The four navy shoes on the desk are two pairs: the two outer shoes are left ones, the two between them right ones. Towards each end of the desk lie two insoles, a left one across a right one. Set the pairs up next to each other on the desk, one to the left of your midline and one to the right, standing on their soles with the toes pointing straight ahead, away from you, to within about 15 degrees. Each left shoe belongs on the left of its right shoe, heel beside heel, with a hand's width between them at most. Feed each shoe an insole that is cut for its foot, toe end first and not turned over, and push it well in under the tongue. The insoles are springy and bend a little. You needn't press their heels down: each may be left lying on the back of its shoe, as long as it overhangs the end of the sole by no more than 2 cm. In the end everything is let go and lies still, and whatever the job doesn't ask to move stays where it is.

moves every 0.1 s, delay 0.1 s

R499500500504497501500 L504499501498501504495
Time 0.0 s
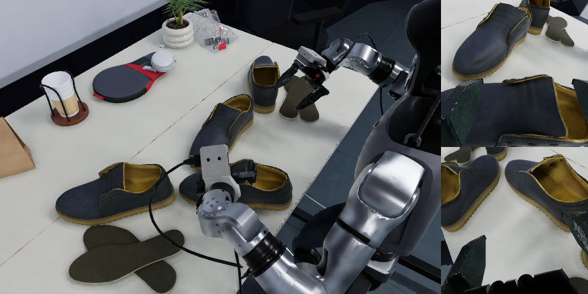C546 R539635419423550460451494587082e613625419 L504637371518531593596475490082e530632301

R499500501508494503500 L508499502496502509495
R498500502514490505500 L515498503493504515488
R497499502517488506500 L518497504491505519491
R496499502520486506493 L520497504489505521486
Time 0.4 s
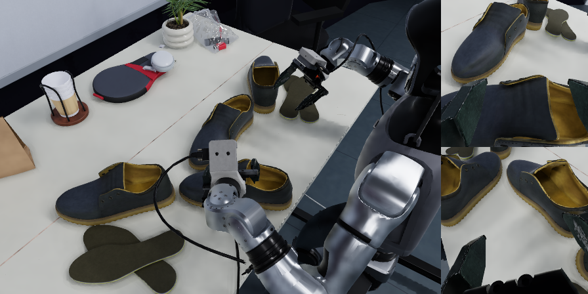C546 R539634419425551458444484582082e612625419 L508636372517537591598485487072e530630300

R497499502520486506493 L520497504489505521491
R497500502520486506493 L519498504489506521488
R498500502520486506500 L517497504489507521492
R497500502520486507495 L515499502489507521490
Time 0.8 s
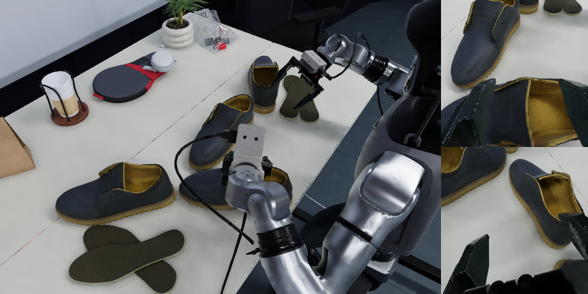C546 R537634420427555458434463565074e610624420 L514634373513551585598508481056e528626299

R497499502520485507500 L514500501489507520494
R497499502520485507495 L512501501489508519493
R497500502520485506500 L509501501488509519500
R497500501519486506495 L508503500488509518495
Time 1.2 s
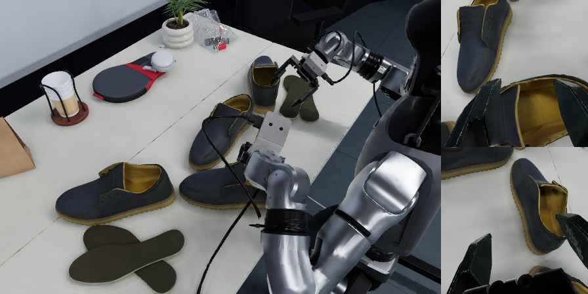C546 R536634420430558459429444542069e607623421 L520633374507563577590529468046e522620301

R497500501519486506500 L507504499488509517500
R497500501519486506495 L506504499488509516500e487472510
R497500502519485507500e493490506 L504504498487509517500e487468511
R497500502519485507495e493489506 L505506497486510515500
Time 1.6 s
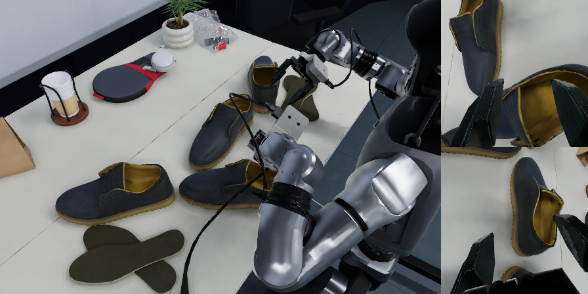C546 R535633421432563461429431512062e604621423 L522631375499574567574546451043e517608305

R497500502519485507500 L507509497485511514500
R496500500519485507495 L508509496485511514500
R496499501519486507500 L508512495484511513500
R496499501518486507495 L508516492483511510500
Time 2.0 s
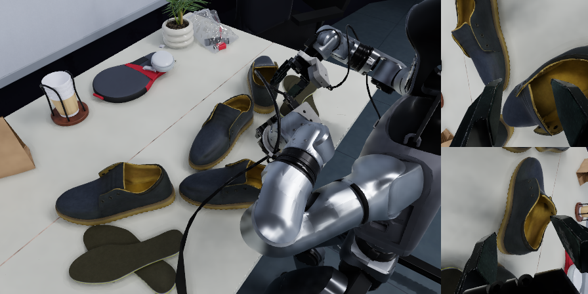C546 R534634421434566464435426483057e601619424 L524629376489581558553554435043e515592310

R496499502518485507500 L507517492483511511500
R496499502518485506495 L505512494484511513500
R497500502518485506500 L503511493484510513500
R497500501518484507500 L502511493484510513500
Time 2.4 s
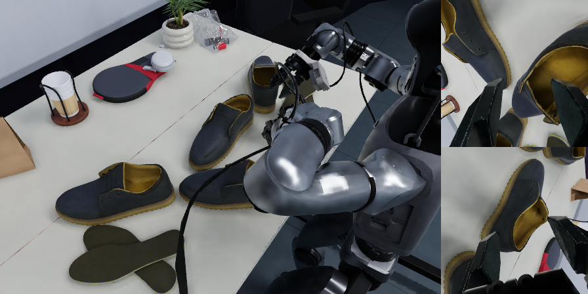C546 R533633422435568467445427459052e597618425 L526632375484587547536550421043e516580317

R496499501517484507500 L501505495486511515500
R496498502517484507500 L501504496486512516500
R496498503517484507500 L501503496487511516500
R496499503517483507494 L501503497487511515500
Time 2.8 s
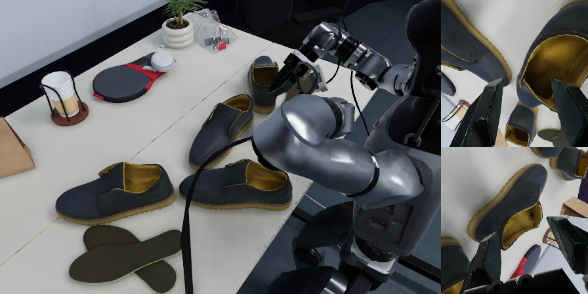C546 R531633422435568467464434434051e592615425 L527633374473589535512540409043e521570327

R498502505518483505494 L500502497487511515500
R498505504519483504494 L499501498487511516500
R496504503518483505500 L498499500489512517500
R495501504517482506500 L498499500493507512500
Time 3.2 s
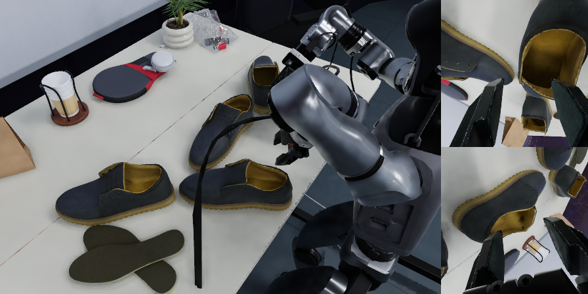C546 R531634422437570466484446417044e592609427 L529634373461588527491525404043e526565336

R494499506517482506500 L497499500497502506500
R494500504517481506500 L497500499
R494502502516480505500 L497499500
R494503500514479505500 L497499500
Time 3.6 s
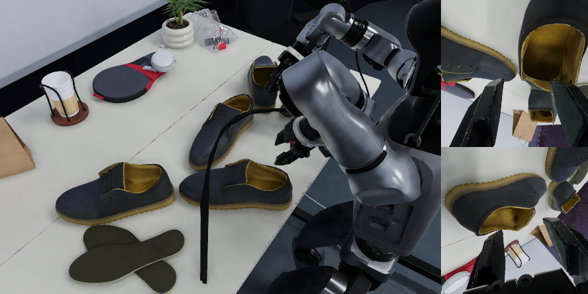C546 R529632424439572467506463407044e593602428 L528634373458587525487522403043e529563339

R495505501513479504500 L498499501e507494500
R496507502512480504500 L498499501e508493500
R497507504512480503500
R497506505512480503500
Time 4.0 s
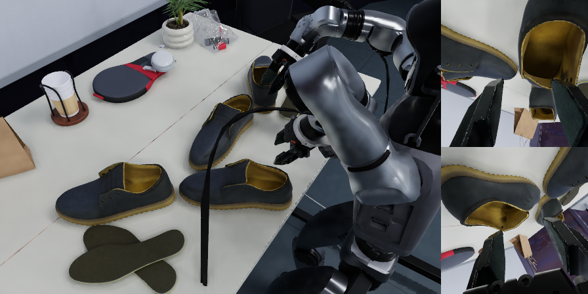C546 R527633424444574463532478408044e592593427 L528634373457587525487521403043e530562339

R496505506512480503500
R496505506512479502500
R496504507512479503500
R496503508513479503500 Le508494499
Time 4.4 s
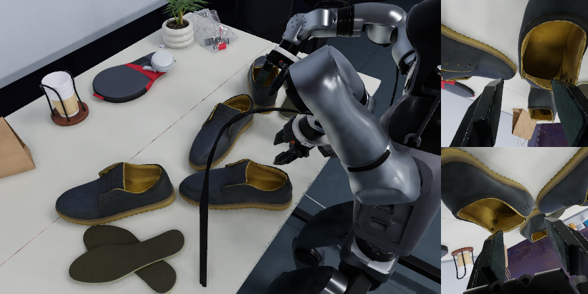C546 R525634424451577458556491417044e587588426 L528634373457587525488522403043e531562339

R495501508513479504500 Le510493499
R494499508513479504500
R494498509513479504500 L500501499
R494497509514479505500
